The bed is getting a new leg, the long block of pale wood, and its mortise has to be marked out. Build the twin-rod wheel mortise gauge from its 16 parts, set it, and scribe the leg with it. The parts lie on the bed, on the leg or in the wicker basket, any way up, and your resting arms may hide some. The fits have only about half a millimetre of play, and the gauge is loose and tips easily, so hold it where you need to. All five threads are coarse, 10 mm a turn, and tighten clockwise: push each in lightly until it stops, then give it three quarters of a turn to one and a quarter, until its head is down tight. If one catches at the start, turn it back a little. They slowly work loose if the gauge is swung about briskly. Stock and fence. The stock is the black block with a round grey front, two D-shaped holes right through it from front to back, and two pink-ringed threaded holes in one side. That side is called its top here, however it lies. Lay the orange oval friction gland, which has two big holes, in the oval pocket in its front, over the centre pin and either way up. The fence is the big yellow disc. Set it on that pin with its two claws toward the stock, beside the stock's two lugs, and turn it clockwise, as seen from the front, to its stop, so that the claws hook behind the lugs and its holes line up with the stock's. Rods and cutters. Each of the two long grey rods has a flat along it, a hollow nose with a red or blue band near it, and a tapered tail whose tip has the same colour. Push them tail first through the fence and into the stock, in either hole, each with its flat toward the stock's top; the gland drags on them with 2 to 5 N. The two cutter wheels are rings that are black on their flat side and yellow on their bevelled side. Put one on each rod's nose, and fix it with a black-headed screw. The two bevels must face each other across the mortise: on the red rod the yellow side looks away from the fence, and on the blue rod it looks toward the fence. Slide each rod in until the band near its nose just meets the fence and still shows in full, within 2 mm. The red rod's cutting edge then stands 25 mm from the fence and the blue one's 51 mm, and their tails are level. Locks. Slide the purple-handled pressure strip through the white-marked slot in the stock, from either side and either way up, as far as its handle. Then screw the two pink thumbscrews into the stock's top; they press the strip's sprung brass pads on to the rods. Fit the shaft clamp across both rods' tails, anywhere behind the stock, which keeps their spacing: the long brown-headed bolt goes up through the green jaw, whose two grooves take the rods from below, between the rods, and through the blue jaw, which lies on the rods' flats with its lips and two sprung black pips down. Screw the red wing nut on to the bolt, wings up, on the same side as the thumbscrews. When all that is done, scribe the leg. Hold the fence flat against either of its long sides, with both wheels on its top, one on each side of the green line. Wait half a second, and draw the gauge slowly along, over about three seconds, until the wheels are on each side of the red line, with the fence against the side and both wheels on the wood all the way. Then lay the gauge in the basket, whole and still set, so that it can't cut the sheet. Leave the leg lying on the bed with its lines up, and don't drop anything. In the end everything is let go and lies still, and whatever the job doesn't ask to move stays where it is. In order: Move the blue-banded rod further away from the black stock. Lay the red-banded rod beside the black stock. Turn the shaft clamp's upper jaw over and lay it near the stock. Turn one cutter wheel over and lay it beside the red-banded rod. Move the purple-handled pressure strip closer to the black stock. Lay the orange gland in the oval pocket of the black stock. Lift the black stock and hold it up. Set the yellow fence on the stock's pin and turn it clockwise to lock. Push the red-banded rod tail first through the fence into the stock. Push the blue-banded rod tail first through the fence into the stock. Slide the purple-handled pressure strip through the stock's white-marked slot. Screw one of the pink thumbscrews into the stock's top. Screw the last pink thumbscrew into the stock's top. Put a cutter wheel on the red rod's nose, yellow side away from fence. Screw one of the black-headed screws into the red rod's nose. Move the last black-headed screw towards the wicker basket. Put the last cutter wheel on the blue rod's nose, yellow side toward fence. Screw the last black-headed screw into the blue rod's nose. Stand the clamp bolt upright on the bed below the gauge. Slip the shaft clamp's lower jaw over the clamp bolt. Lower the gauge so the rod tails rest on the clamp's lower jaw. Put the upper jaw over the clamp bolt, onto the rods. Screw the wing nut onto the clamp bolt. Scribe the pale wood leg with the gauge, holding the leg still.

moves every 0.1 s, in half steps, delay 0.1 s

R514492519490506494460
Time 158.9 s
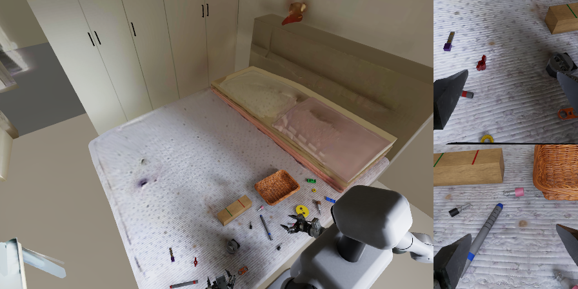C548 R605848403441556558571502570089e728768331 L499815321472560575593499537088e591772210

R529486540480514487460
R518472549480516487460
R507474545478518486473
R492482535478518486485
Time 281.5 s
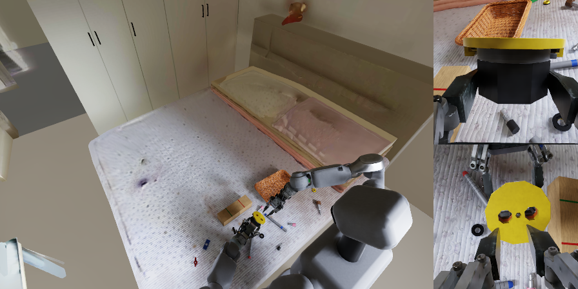C548 R572825400449583477429474565031e696731417 L560839396556536575573521435064e489761271

R509492482508480503500 L508512446489484491490
R510496480511472505500 L497510441488474490490
R509496486508480505500 L503514443489480491490
R507498488508482503500 L509514444489482495490e510496450
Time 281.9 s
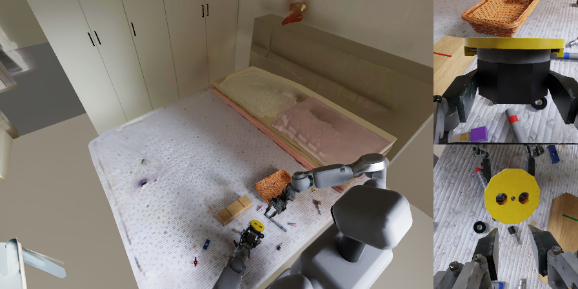C548 R574823396451583475420468550033e697730417 L559843385546539580584511447064e490759260

R508500484511474505500 L502514437484474499490
R504498486508480505500e501506498 L504510446487480499490
R506500487508480503500 L512504448487484499490
R507500485511472505500 L501512439482476503490
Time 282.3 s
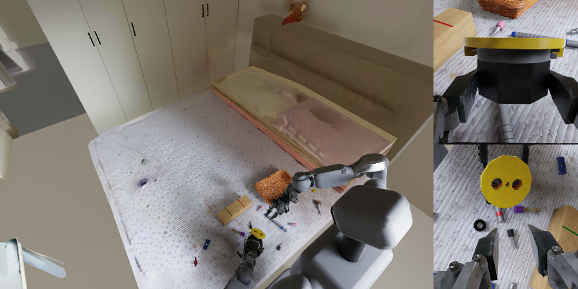C548 R576823394452584473414462534033e698730416 L558846375533547582591507460064e492758252

R503500488507480504500 L505510447486484500490
R503500488507480504500 L513508446485486505490
R503502488512472507500 L496514438481478512490
R501502491508480505500 L511510445485486505490
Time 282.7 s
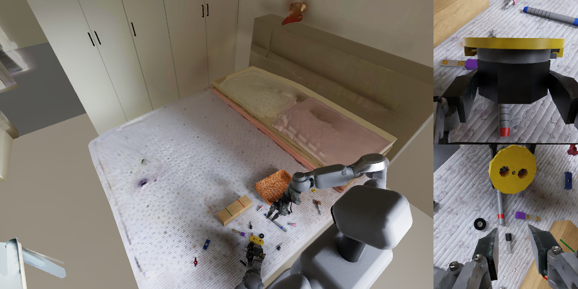C548 R577824392454584471411457516033e698730417 L556849364517558580596508474064e493756247

R500502488507478504500 L515500476494498498490
R501504487512468507500 L503498495
R502506489514466509500 Le505504492
R502506489511468509500 Le505504492
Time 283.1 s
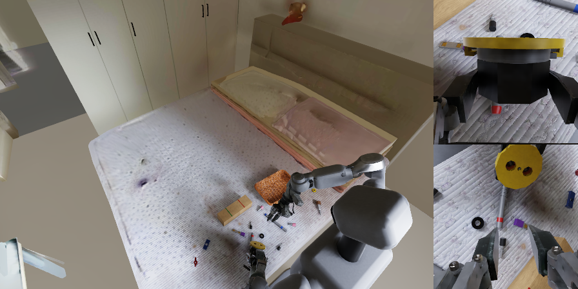C548 R578824389456584468412452494033e696730417 L557850359514562578597508477064e494755245

R500506493511468509500e493514503
R500508493511468509500e492516502
R498510492511466509500
R498510492511466509500
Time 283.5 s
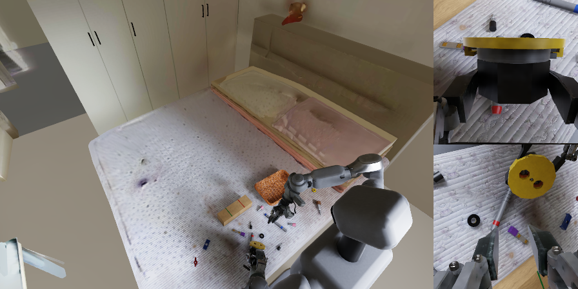C548 R578826387459584465421448468033e695732418 L557850359514562578597508477064e494756244

R497510493510468511500
R497510493510468511500
R498512496510468511500
R496512495510466511500
